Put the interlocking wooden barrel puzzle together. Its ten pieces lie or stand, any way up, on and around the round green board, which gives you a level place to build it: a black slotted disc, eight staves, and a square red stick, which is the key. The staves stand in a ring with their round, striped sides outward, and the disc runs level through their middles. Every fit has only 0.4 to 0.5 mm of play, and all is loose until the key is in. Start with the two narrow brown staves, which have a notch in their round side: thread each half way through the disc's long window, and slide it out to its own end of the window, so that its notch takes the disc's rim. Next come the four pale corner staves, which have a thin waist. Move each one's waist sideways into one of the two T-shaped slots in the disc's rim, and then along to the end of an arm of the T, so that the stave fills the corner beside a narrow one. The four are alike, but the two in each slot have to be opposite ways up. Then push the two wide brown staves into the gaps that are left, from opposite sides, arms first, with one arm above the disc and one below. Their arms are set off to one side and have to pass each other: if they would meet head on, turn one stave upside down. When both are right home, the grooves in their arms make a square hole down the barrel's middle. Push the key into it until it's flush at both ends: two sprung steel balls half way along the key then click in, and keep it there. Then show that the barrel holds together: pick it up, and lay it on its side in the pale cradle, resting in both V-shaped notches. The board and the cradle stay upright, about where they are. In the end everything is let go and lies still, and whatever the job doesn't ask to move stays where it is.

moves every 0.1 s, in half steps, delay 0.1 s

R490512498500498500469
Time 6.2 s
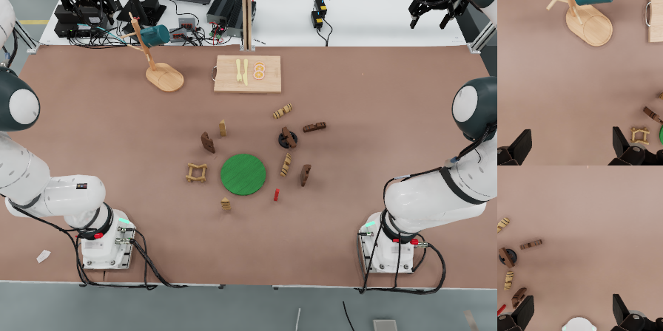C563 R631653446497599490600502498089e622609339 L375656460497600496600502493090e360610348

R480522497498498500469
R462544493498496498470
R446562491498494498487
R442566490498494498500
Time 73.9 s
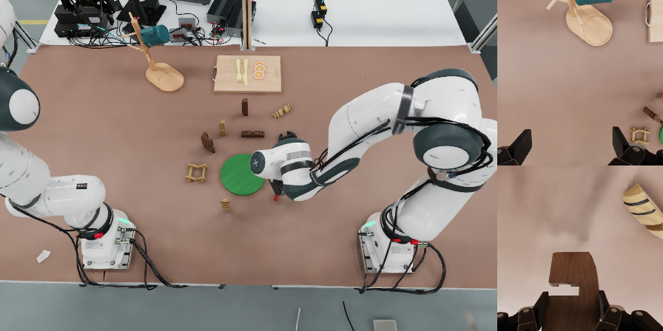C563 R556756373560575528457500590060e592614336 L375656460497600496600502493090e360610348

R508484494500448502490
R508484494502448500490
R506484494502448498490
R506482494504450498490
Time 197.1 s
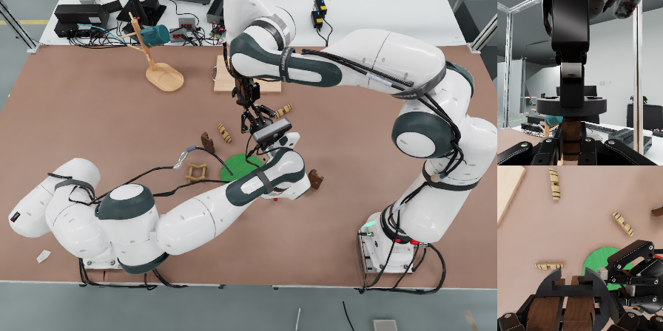C563 R490689414501600501549500413083e588618344 L492693412453483587588497547021e428662296

L498486494498500506490
L500488494498500506490
L500488494498500506490
L500488494498500506490
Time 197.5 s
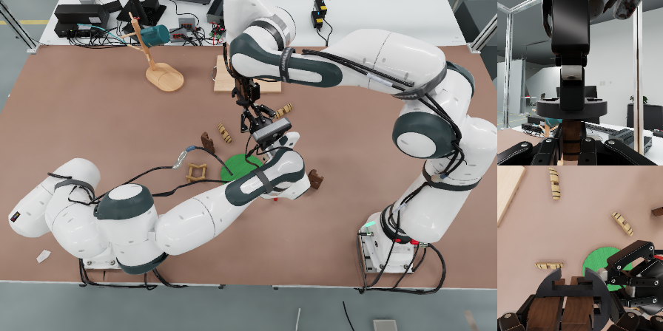C563 R490689414501600501549500413083e588618344 L491693412454483587588497547021e427661296

L500490496
L500492496
L500496498
hold
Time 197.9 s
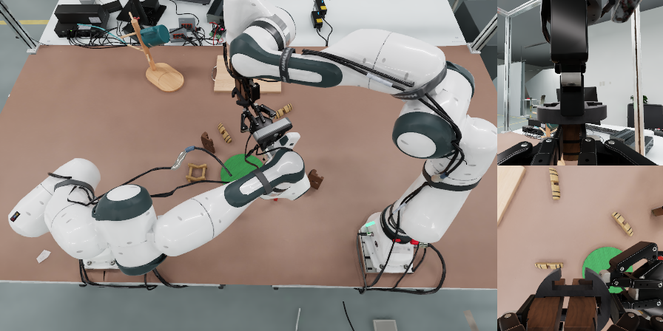C563 R490689414500600501549500413083e588618344 L492691412454483587588500547021e427661295

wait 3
L502500500
L502500498
L504500494
L506500490
L508500490
L508500490
L506500490
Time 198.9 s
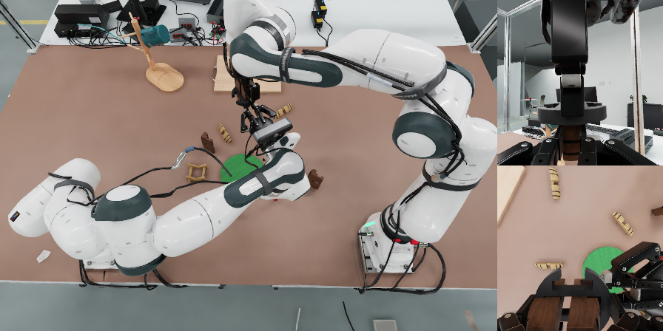C563 R490689414500600501549500413083e588618344 L492691411454483587589500546021e427661295

L506500492
L508500490
L510500486
L510500484
L512500482
L512500482
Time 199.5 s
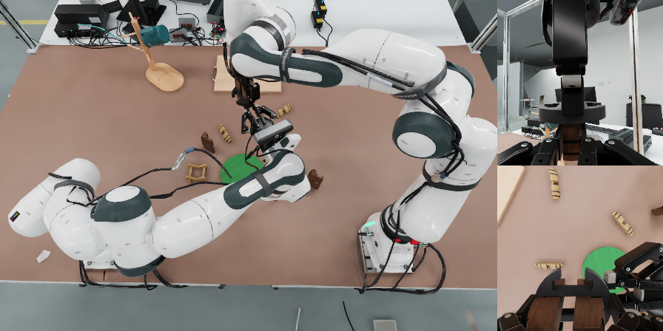C563 R490689414500600500549500413083e588618344 L492691410455483588589500546021e426661294

L511500480
L511500480
L511500480
L512500482
L512500482
R496500504 L510500484
R496500506 L508500488
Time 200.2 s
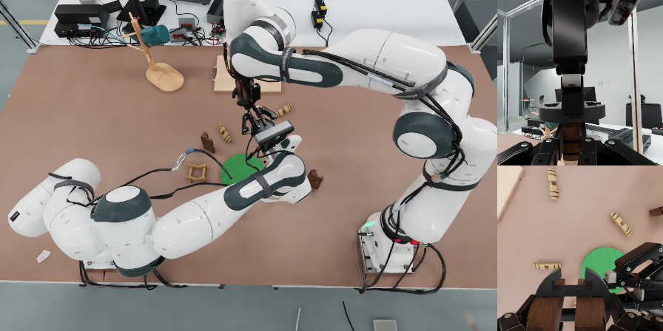C563 R491688413501600500549500413083e588618344 L493691408455483588589500546021e426661294

R496502506 L504502496
R496502506 L498502504
R496502508 L498502504
R496502506 L500502504
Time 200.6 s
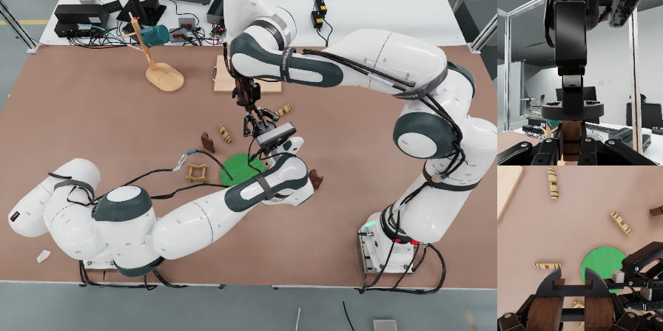C563 R491688413501600500549500413083e588618344 L494691407454484587589500546021e427661294

R496502506
R498502504
R498504504
R498502504
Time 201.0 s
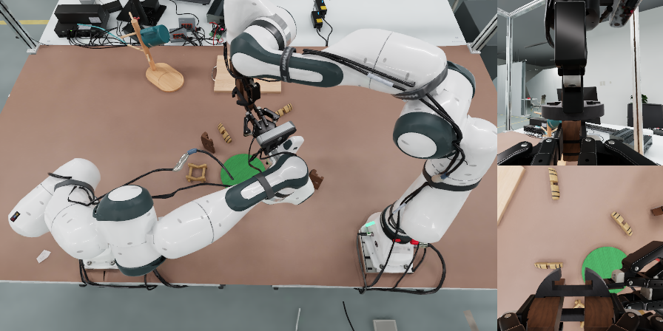C563 R491688414500600500549500413083e588618344 L494691408454483587588499547021e427662295

R498502504
hold
hold
hold
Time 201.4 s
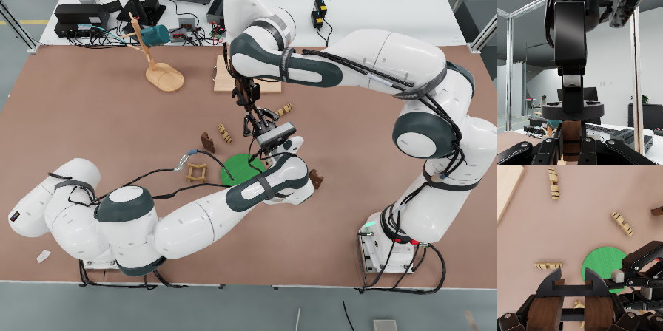C563 R490689414500600500549500413083e588618344 L494691408453483587588499547021e427662295

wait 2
L502498498
L502496498
L502496498
L502496498500502500514
L502496498500502500512
L502496498500500500512
L500498498500500500505
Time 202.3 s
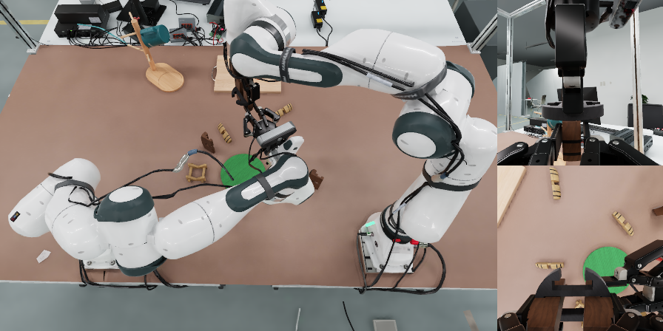C563 R490689415500600501549501413083e588618344 L494691407454483587588499547030e427662294

R502496490 L496504502
R502494488 L492510504
R502492486 L496512496
R504494488 L502514488
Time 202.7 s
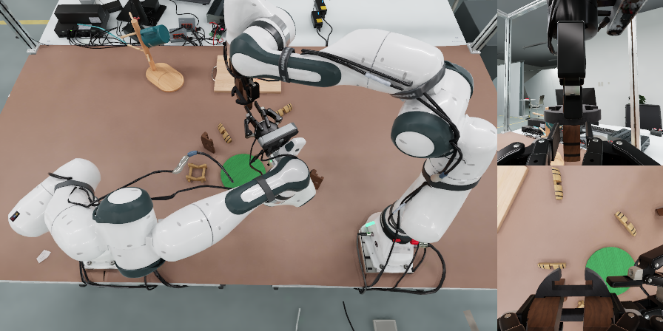C563 R490689415500600501549501413083e588618345 L495690406455483587589499546033e427662294

R504496490 L507516474
R504498494 L513518462
R504500496 L519522445
R502500498 L522524437
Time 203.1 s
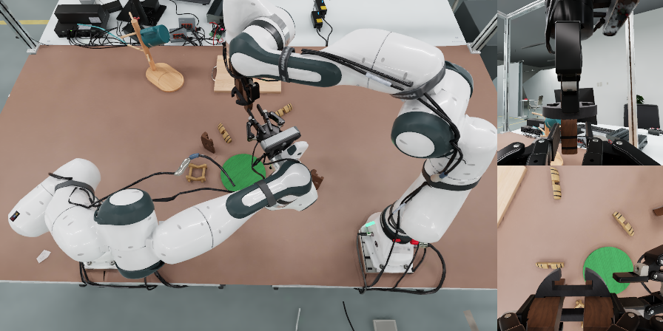C563 R490689414500600501549500413083e588618345 L498690402456483588589500545033e427663293

L520524439494494504500
L517522446490492510500
L505518462483488520500
L493516476477484529500
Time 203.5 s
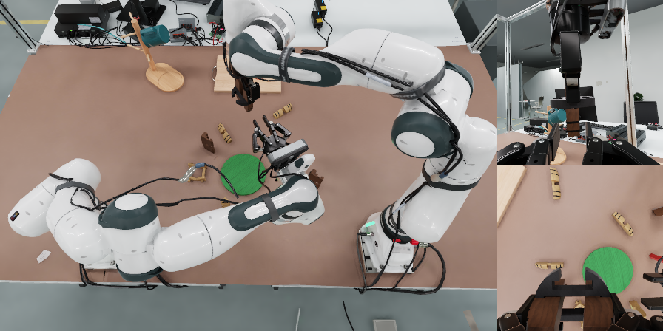C563 R490689414501600500549500413083e588618345 L502692392456483588589504545033e427666292

L486516486471482533500
L482516492469482535500
L480518493465482535500
L478518491463482533500
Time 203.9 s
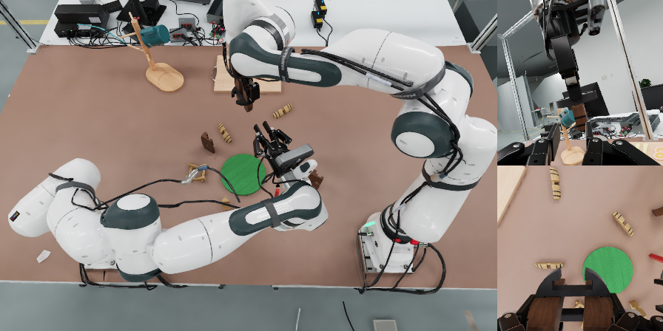C563 R490689414501600500550500413083e588618345 L502693388454484587582529549033e428667292

L476518487461482533500
L476518485461482533500
L475518481459484533522
L473520479459484531522
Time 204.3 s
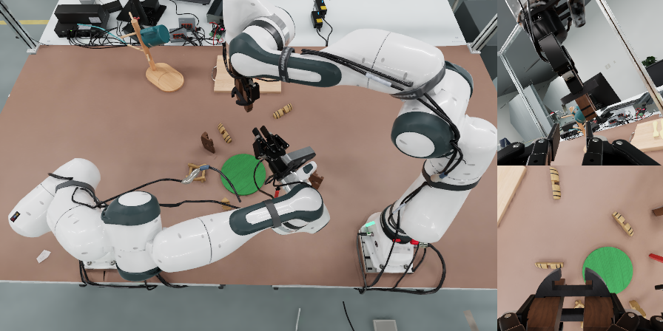C563 R490689414501600500550500413083e588618345 L501694385451487586572550548033e428666293

L473520477459484531521
L471520475459484531507
L471522475459486533500
L471522475459486533500
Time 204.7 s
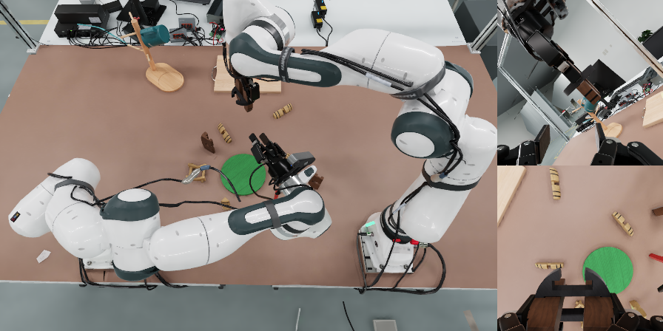C563 R490689414501600501549500413083e588618345 L499696380448492585556572541055e427664293

L471524471457486533500
L471524469457486531500
L471524469457488531500
L471524469457488531500
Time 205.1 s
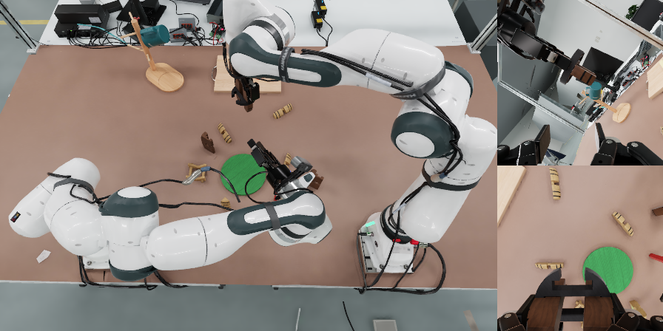C563 R490689414501600501549500413083e588618344 L496700375446496584538588529055e427662294

L471526467457488531500
L471526465457488531500
L471528463457490531500
L471528463459490531500
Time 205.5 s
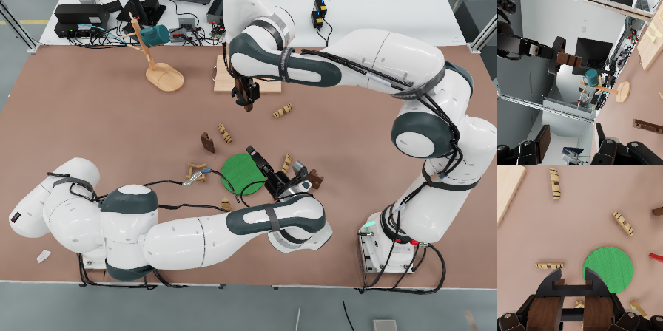C563 R490689414501600501549500413083e588618344 L494703370444500583522597514055e426661294

L471528463457490531500
L471528461457490531500
L471530463457492531500
L471530461457492531500
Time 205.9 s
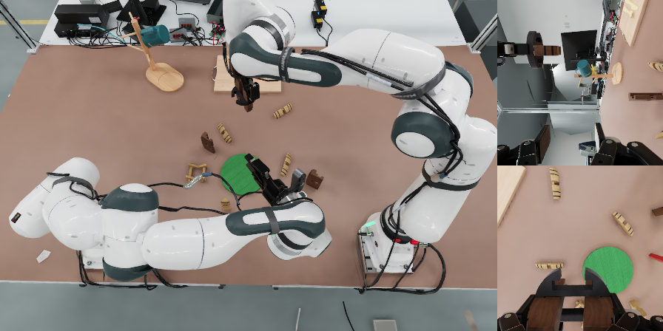C563 R490689414501600501549500413083e588618344 L491708364441504581502600496055e426660294

R510504500500496500490 L471530461457492531500
R520508501500490500490 L471530461457492531500
R542518505500480500490 L473532461457494529500
R562524508500468500490 L473534461457494529500
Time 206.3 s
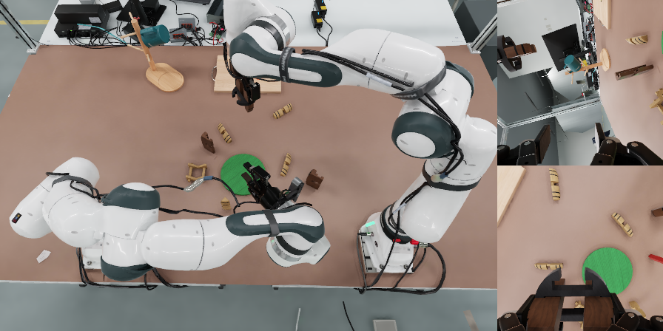C563 R492689414501600500551500414083e589617344 L488714357439509579482595475055e426660295

R578532512500460502490 L473534461457494529500
R588534514500456502490 L473534461455494529500
R592536514500454504490 L475536461455494529500
R594536512500452504490 L475536463455496529500
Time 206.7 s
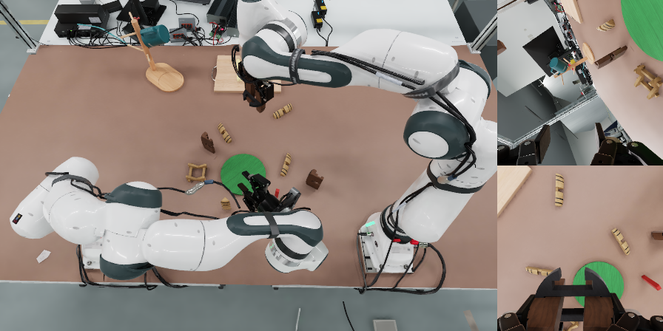C563 R501693416502600500565498424083e594615342 L486720352438513577468586459055e426660295

R592536510500452504490 L477538463457496529500
R590536510500452504490 L477538463457496529500
R588536510500452504490 L477540463457498529500
R586536510500452504490 L479542465457498529500
